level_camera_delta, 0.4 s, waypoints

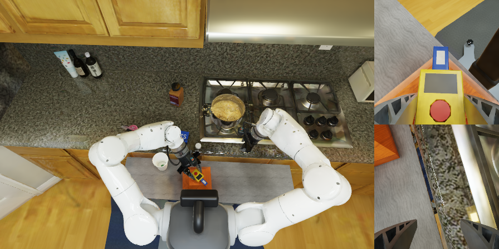R 277 1038 495, -24 97 8, 32 0 95, 42. L 41 1124 356, 45 78 -44, -70 0 -72, 44. Camera 1172, -1 86 51, 100 1 0

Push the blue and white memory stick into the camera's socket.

R500500500500499501499 L499502501497499498456
